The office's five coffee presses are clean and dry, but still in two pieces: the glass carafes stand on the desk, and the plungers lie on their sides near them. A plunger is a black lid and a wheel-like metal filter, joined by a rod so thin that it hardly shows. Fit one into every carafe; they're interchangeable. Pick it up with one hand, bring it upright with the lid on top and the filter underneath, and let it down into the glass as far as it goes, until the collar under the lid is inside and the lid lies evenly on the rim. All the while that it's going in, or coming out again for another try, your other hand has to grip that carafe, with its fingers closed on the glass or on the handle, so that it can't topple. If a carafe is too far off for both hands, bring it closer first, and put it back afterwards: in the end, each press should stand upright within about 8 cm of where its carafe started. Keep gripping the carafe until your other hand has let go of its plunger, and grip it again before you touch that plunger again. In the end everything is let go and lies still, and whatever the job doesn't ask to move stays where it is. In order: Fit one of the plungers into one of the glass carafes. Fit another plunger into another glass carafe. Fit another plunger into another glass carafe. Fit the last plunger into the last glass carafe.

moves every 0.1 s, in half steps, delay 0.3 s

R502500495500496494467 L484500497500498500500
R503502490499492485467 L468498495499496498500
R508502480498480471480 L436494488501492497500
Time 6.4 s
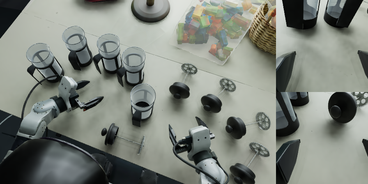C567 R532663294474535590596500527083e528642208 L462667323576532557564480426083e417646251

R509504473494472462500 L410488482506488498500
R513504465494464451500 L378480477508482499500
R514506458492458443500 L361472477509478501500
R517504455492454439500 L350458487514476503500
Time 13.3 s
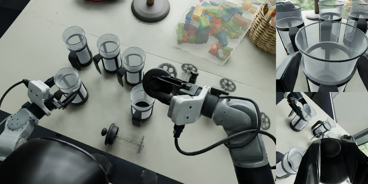C567 R502606300414522546522435572025e551611236 L446646320558515580581501441069e413642237

R373484556455514534490
R371498554452516526490
R371516548454522513490
R372526541455524506490
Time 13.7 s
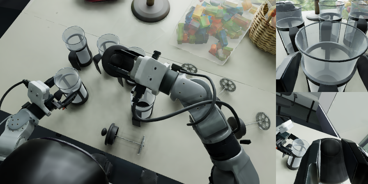C567 R480597311412505548543462582025e543613253 L446646320558515580581501442069e413642237

R389534529461526498490
R405534520466524494490
R433526510476520492490
R450518504485514493490
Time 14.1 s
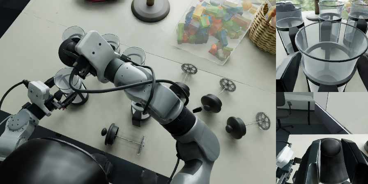C567 R456600319418510556556490582025e527613267 L446646320558514580581501442069e413642237

R477506500494508496490
R487496499
R492492496
R491490493
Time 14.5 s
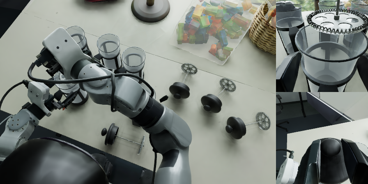C567 R445605322426522563565500576025e515611272 L446646320558514580581501442069e413642237

R490488491
R490488491
R491490493
R494494496
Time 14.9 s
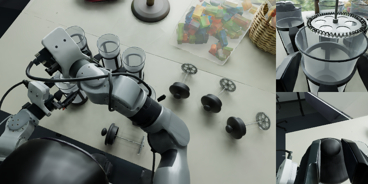C567 R445606322427523564566500575025e514611272 L446646320558514580581501442069e413642237

R497496499
hold
hold
R499504496500500506490
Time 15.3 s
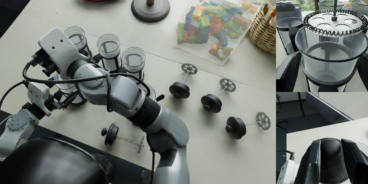C567 R444605321426523564565499576025e513611272 L446646320558514580581501442069e413642237

R497510493502500510490
R498518494501500508490
R500522500
R501528502
R500532500
R500540500
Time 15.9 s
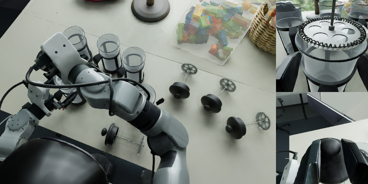C567 R443607320425519563565503576025e514614271 L446646320558514580581501442069e413642237

R501548502
R501558502
R501564502
R501568502
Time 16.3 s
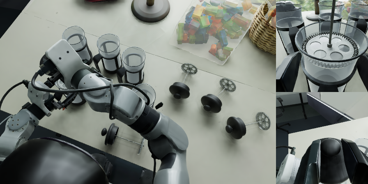C567 R443613320425519563565503576025e514618269 L446646320558514580581501442069e413642237

R501570502
R501562502
R501556502
R498544501
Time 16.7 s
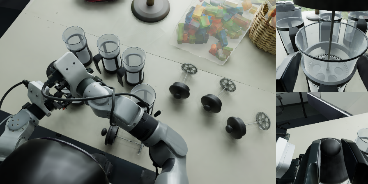C567 R443624320425519563565503576025e515625266 L446646320558514580581501442069e413642237

R497538499
R497528497
R497524497
R496516495
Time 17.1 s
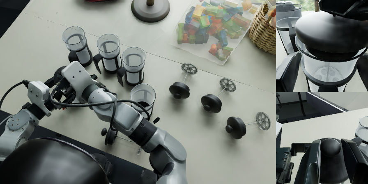C567 R444633321426520564565502576025e515629264 L446646320558514580581501442069e413642237

R496510495
R496506495
R496506495
R496506495
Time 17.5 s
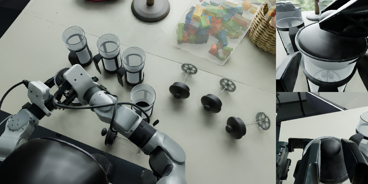C567 R444636321426519564566502576025e515630263 L446646320558514580581501442069e413642237

R497504497
R497504499
hold
hold
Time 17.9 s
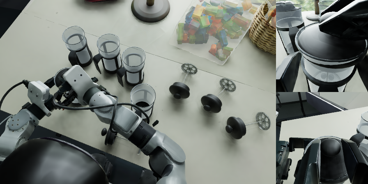C567 R444636321425519564565502576025e515630262 L446646320558514580581501442069e413642237

hold
hold
R500502500499500498526
R500500500499500498526
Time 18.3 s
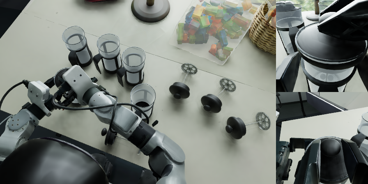C567 R443636321425519564565502576025e515630262 L446646320558514580581501442069e413642237

R503486497500500500520
R506470493
R515454490
R525450486
R556450485502498506500
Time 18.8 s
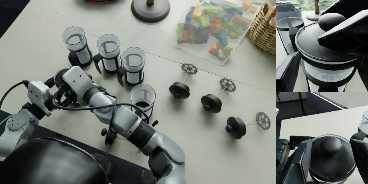C567 R443636320425520563565502576050e515630262 L446646320558514580581501442069e413642237

R582452486502496510500
R611460484503496514534 L498494501
R624468477506494515534 L496488501
R633476474509496514520 L481484513
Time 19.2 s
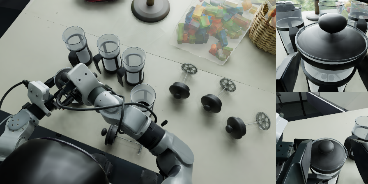C567 R451630318425519564565502576050e521629261 L446646320558514580581501442069e413642237

R632478470511494513500 L468480523
R629488463512496508500 L448482539
R630498458512496504500 L433490549
R622514450513498500500 L420492560
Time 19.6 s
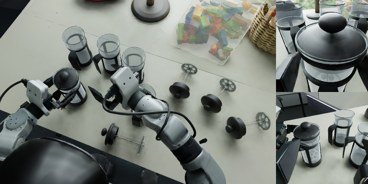C567 R474629315424515563564506577083e537629249 L445645321558516580581501441069e412641238

R620530449512498493500 L412490563
R596542454509500490500 L409490564
R575548461507500491500 L410490561
R548542474504500494500 L418492554
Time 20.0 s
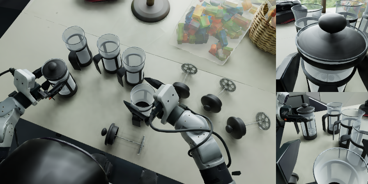C567 R497634306422513561562506578083e545628233 L435645329559517579580500441069e409640246

R537534484504502494500 L426496547
R521514494 L446500533
R513502500 L463504522
R507494502 L483504511
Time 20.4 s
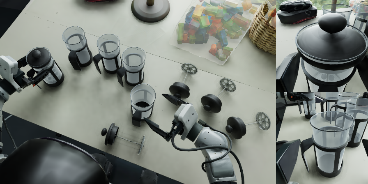C567 R508643298422515561562503579083e546629224 L421645339559516579580499441069e407637257

R507496502 L488506507
R507494502 L493504503498498501515
R507494502 L493504503498496501515
R507496502 L493500503500496500511
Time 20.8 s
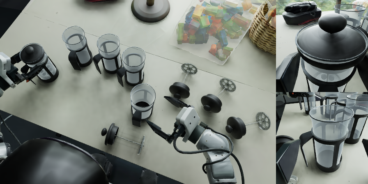C567 R509645298422515561562501579083e546629223 L416646342559513579580500440069e408635263

R504498500 L495494504
L495492504
L495492504
L497494503
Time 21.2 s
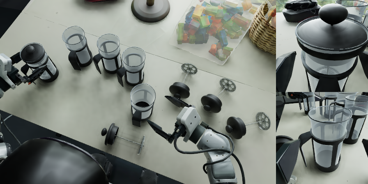C567 R510644298422515561562500578083e546629223 L416647342558515580581500441083e408635263

L499494503
L499492503
L492490490
L485490478
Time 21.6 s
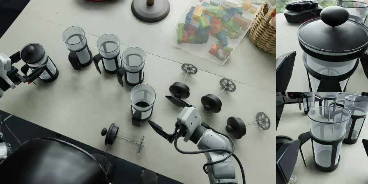C567 R510644298423515562562500578083e546629223 L416647342558515580581500441083e408635263

L476490464
L472490459
L476478451506506511500
L481466449511512524500
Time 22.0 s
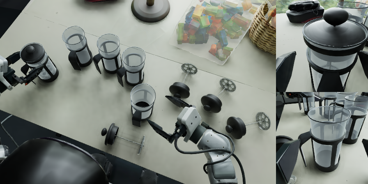C567 R510644298423515562562500578083e546629223 L413646340557515581582501443083e406635260

L511452460522522543500
L533444475529526555500
L557448487534530562500
L568452494536532561500
